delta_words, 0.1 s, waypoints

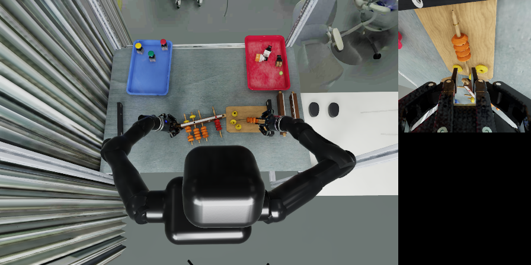R 295 1147 415, -43 82 38, -20 32 -92, 24. L -125 1232 414, 60 78 16, -26 0 97, 21. Camera 1247, -1 96 30, 100 2 0

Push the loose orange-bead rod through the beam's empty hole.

R left 10 down 3 away 11 tipnear 3 ccw 2 tipleft 1 open 1 L right 1 away 1 tipaway 0 close 21
